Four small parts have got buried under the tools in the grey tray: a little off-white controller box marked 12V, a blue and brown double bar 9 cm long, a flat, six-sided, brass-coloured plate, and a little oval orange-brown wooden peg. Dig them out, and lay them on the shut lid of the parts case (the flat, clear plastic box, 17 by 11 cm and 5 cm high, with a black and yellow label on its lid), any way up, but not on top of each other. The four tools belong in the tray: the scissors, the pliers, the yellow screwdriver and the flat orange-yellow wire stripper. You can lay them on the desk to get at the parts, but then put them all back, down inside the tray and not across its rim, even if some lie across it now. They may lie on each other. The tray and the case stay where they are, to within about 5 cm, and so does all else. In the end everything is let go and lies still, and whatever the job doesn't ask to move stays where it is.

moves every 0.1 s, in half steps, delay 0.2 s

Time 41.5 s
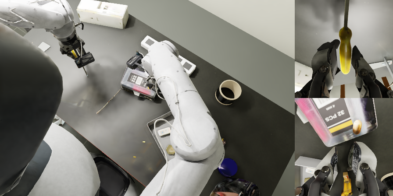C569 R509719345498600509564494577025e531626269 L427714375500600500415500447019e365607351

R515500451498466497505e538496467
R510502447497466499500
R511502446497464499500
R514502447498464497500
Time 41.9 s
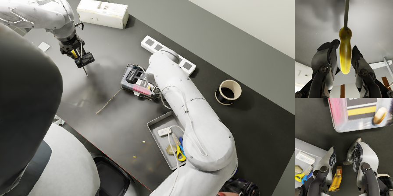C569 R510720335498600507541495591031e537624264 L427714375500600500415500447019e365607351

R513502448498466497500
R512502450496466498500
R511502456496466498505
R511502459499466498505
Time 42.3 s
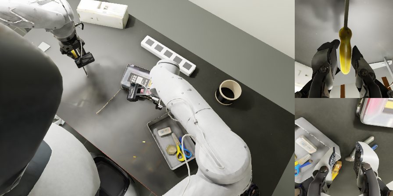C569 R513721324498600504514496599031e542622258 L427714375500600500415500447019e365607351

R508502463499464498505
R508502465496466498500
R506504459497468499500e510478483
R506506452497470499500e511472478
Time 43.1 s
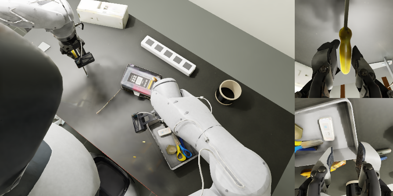C569 R517724307500600501472499596038e548618250 L427714375500600500415500447019e365607351

R509502482501494497500
R504502485
R503502486e490472507
R504502488500498500500e485464513
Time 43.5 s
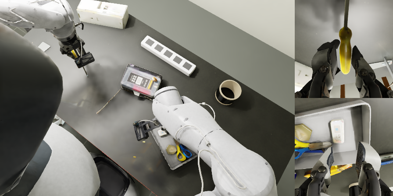C569 R517725303500600501470499595038e548614249 L427714375500600500415500447019e365607351

R506500488
R505502489
R503502491500498500500e487478509
R502500496e488478511
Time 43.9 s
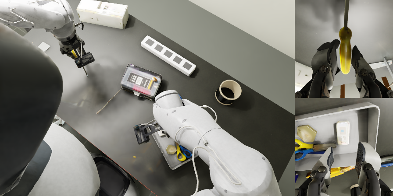C569 R518726300500600500468500595038e546610250 L427714375500600500415500447019e365607351

R504498499
hold
hold
hold
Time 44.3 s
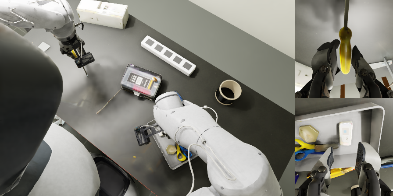C569 R518726299500600500468500595038e545609251 L427714375500600500415500447019e365607351

hold
R498512501
R498528501
R501546497
R499554496e488526528
R498544494e485516527
R499530496
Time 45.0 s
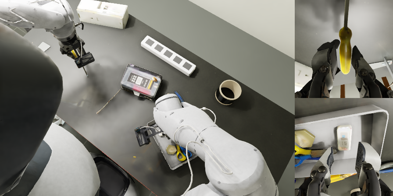C569 R518734300500600501468499595038e544612253 L427714375500600500415500447019e365607351

R499516498
R499510498
R500506500500498500462
R500504500500498500462
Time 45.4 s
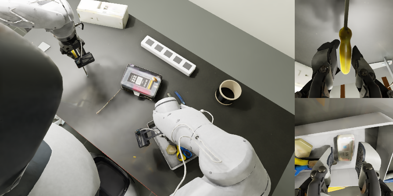C569 R518738300500600501468499595038e543614256 L427714375500600500415500447019e365607351

R499502498500500500476
R499502498500500500477
R499502498500500500477
R499490498
R499478498
R501448502
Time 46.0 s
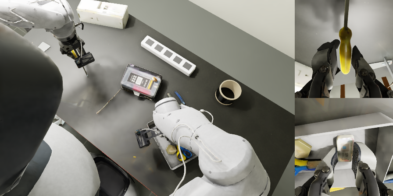C569 R518738299500600501467499594024e543612255 L427714375500600500415500447019e365607351

R503424505e495438482
R502420511e490434482
R506430505
R502460503
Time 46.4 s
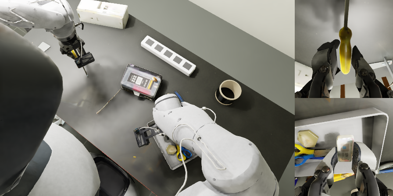C569 R518728299500600500467500595024e543607253 L427714375500600500415500447019e365607351

R501484504
R498496501
R498496501
R498496501
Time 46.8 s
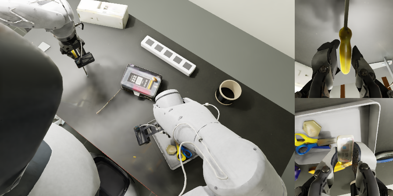C569 R518721299500600501467500594024e542601251 L427714375500600500415500447019e365607351

hold
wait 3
R490500517500510500490
R478498532500522500490
R466500550499528498490
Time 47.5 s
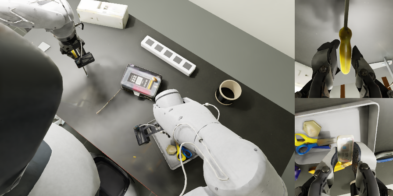C569 R517720300500600500471499596024e541601253 L427714375500600500415500447019e365607351

R460500559499534498490
R458500566502534499490
R458500563502534499490
R457502561502536499490
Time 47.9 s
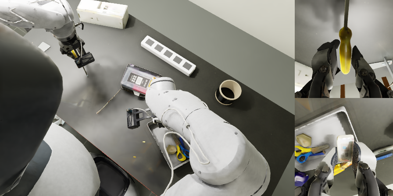C569 R510720311500600500496500600024e535602260 L427714375500600500415500447019e365607351

R458502563501534497490
R458502563499534498490
R457500564502536499490
R455502562502536499490
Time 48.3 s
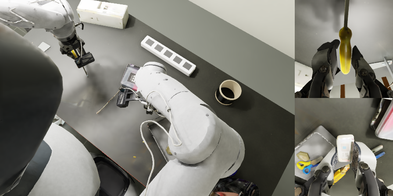C569 R502719322500600500520500598024e527605268 L427714375500600500415500447019e365607351

R454502561500534500490e465544531
R455502562500534500490e467552530
R453502562501538502490
R457504554500538500490
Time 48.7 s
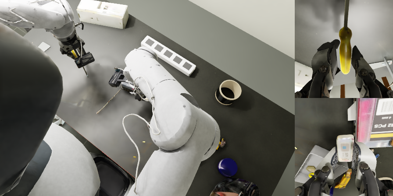C569 R493719337501600500549500587024e518612276 L427714375500600500415500447019e365607351

R461504546500536500490
R469504536500536500490e476548514
R473504528500536500490e482546510
R469514529501522504490
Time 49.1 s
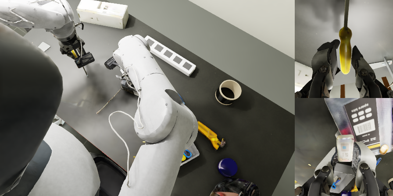C569 R487718347502600500572499570024e510621280 L427714375500600500415500447019e365607351

R472518529501508502490
R475518524
R479516519
R486514515
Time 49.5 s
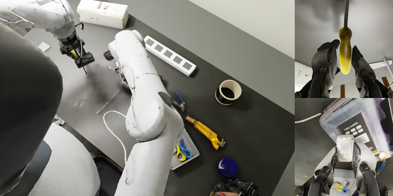C569 R483721353501600501579499562024e504628282 L427714375500600500415500447019e365607351

R488512511500502500490
R492508506e486526500
R496510501e494522499
R492514498
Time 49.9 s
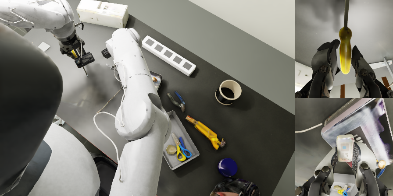C569 R481722356502600501579498562024e499633283 L427714375500600500415500447019e365607351

R502516499
R500514500
R497512499
R497510499
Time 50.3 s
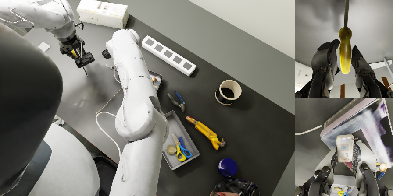C569 R481725356500600500579500561024e498636283 L427714375500600500415500447019e365607351

R499506498499500498514
R499504498499500498512
R499504498500500500510
hold
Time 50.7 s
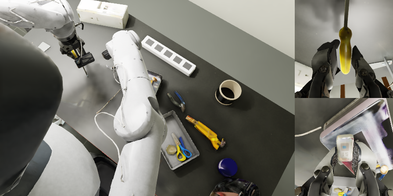C569 R480725356500600500580500561034e498637283 L427714375500600500415500447019e365607351

hold
hold
hold
hold
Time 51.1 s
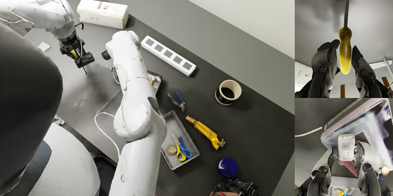C569 R480726356500600500580500561035e500635282 L427714375500600500415500447019e365607351

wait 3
R504476495
R506452488
R523454470499490498500
R535472449499480496500
R526488463501488497500
R529494461498482497500e551486479
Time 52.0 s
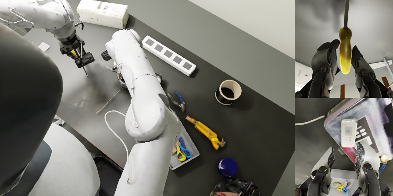C569 R483720349502600500575499566035e508629281 L427714375500600500415500447019e365607351

R534496447497472495500e560484474
R522496458497480499500
R524496461499482498505
R533500448499478496505
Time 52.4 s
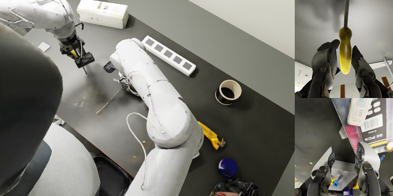C569 R488719341504600499566498575035e518624277 L427714375500600500415500447019e365607351

R539500440499478496500
R539500440498478497500
R539500437498476497500
R539500440498478497500e548490460
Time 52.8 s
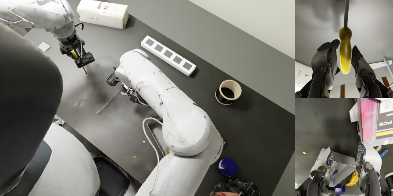C569 R495720329507600499552497586040e528619271 L427714375500600500415500447019e365607351

R537500438497478495500e547494458
R535500437498476497500
R534500440498476497500
R537500441498478497506
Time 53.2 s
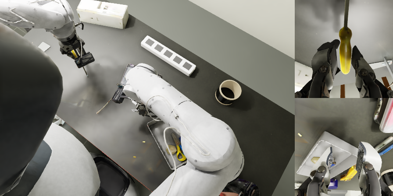C569 R502721316510599499535497593040e537617263 L427714375500600500415500447019e365607351

R537500438498476497506
R533500446498478497500
R531500447498476494500e533502456
R531502447498468494500e533506453
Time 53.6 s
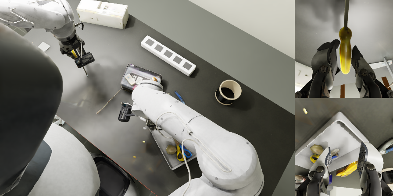C569 R509721306513599500521498598045e543614256 L427714375500600500415500447019e365607351

R531506440496472498500
R531508440496482498500
R527504457499488498500
R518506466499492498500
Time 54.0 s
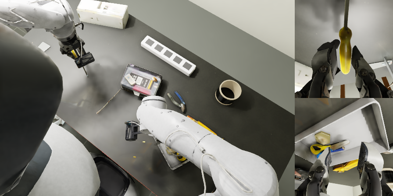C569 R517723293517599501499499600045e549614246 L427714375500600500415500447019e365607351

R518508470
R515510473500496500500
R514508478
R511506480500498500500
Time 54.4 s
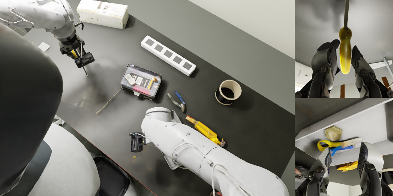C569 R520725287517598502494499600045e552615240 L427714375500600500415500447019e365607351

R509504484499498498500
R506502488
R506502491500496500500
R508502490
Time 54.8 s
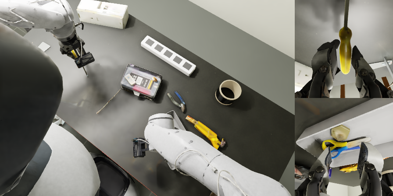C569 R522726284518598502493499600045e554615237 L427714375500600500415500447019e365607351

R506502488
R504500492
R502500496
hold
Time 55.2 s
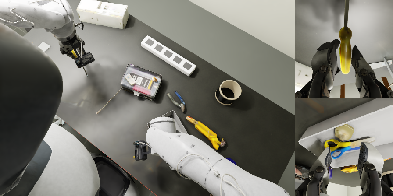C569 R523727282517598502492499600045e554616235 L427714375500600500415500447019e365607351

hold
hold
R501512502
R500526500
R499544498
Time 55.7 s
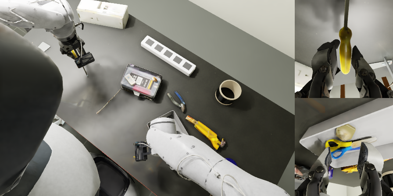C569 R523727282517598503492499600045e554617235 L427714375500600500415500447019e365607351

R498554497
R498544497
R498530497
R500516500
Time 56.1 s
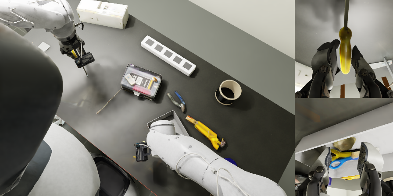C569 R523736281517598502492499600045e554621237 L427714375500600500415500447019e365607351

R499510498
R500506500499512498500
R501504502499526498500
R499500506500516500460e501514497
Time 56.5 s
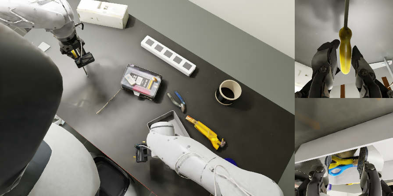C569 R524738281518598501496500600045e554623238 L427714375500600500415500447019e365607351

R499500506500502500460e503510493
R501500502500500500465
R501500502502500499465
R501500502502500499465
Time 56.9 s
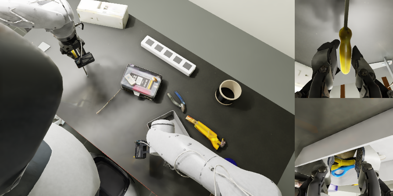C569 R523738282518598500502500600036e554625239 L427714375500600500415500447019e365607351

R497488499
R496476501
R496446505
R499424506
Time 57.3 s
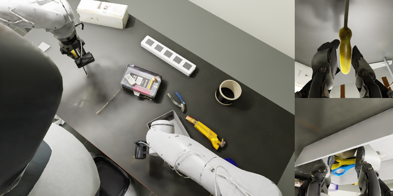C569 R523737281518598500502500600036e554624238 L427714375500600500415500447019e365607351

R503424508
R505432507
R503460505
R503484508e503500491
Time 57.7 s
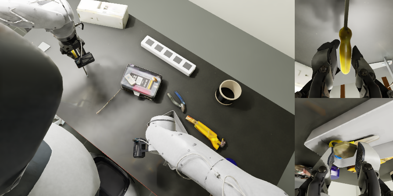C569 R522723281518598499502500600036e555617234 L427714375500600500415500447019e365607351

R501496502e503508493
hold
hold
hold
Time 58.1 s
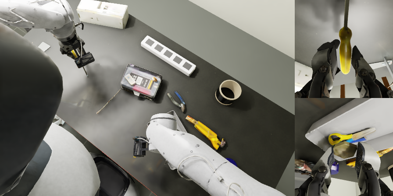C569 R523721282518598500502499600036e555616233 L427714375500600500415500447019e365607351

hold
R489498527500504500490
R482494551500508500490
R477492569502508499490
R474494571500508500490
R475496570500508500490
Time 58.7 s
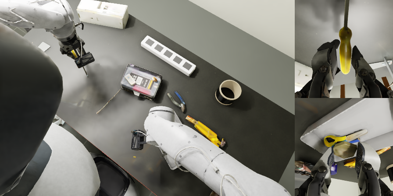C569 R520720289518598499508500600036e552616240 L427714375500600500415500447019e365607351

R475496570502508499490e473518555
R474498571502510499490e471522554
R470500569500510500490
R473500570500510500490
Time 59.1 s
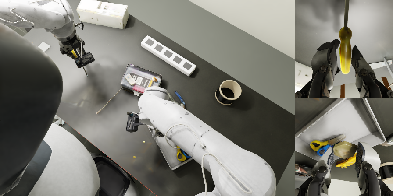C569 R515719303518598498515500599036e546617251 L427714375500600500415500447019e365607351

R471500571502510499490
R474500569502510499490
R472500568500510500490
R473500570500510500490
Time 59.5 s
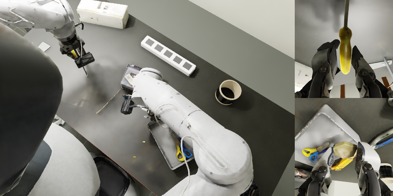C569 R510719317517598496523499597036e539620262 L427714375500600500415500447019e365607351

R470500569502510499490
R472502568500512500490
R470504569500512500490
R472504565502512499490
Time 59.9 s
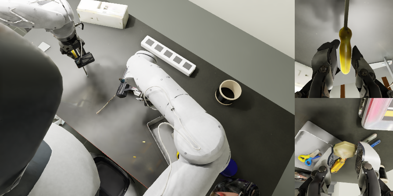C569 R505719331517598495531500595036e529624271 L427714375500600500415500447019e365607351

R479502536500508500490
R485508527
R489514530e458512519
R487516531e455514519
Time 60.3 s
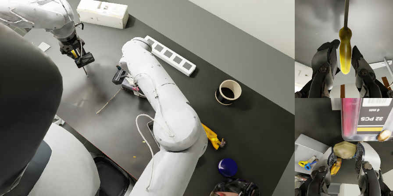C569 R501719340517598494537500593036e520628276 L427714375500600500415500447019e365607351

R491514526502502499490
R489512520
R491510516
R494506509
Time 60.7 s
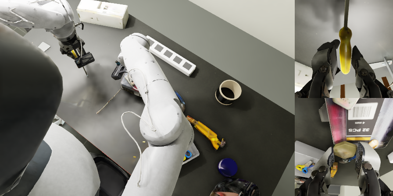C569 R499722345516598494538499592036e512631279 L427714375500600500415500447019e365607351

R498510504
R500512500
R500514500
R500512500
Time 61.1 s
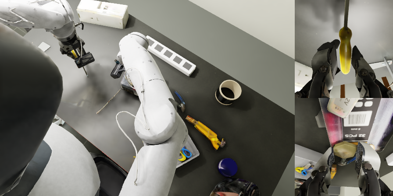C569 R499724346516598494538499592036e510633280 L427714375500600500415500447019e365607351

R500510500
R500508500
R500506500500500500514
R498504501500500500512
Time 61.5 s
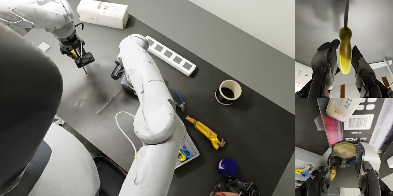C569 R499725346516598494538499592036e509634280 L427714375500600500415500447019e365607351

R498502501500500500510
hold
hold
hold
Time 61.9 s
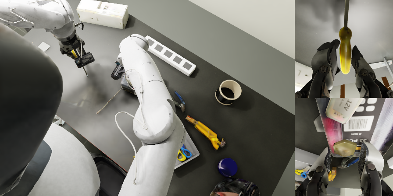C569 R499726347516598494539499592047e510633280 L427714375500600500415500447019e365607351

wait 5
R504476495
R506454491
R524458471502508499500
R535476449503516498500
R532488454502512499500
